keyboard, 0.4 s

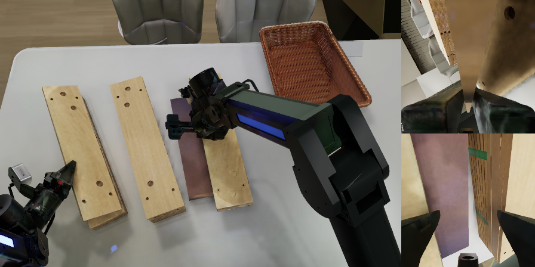R -38 702 293, -47 88 6, -87 -46 -17, 75. L -311 686 207, 25 36 90, -47 86 -21, 8. Camera 800, 0 92 39, 100 0 0

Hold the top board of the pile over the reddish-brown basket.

L> a2 f11 s1 q1 l1 x8
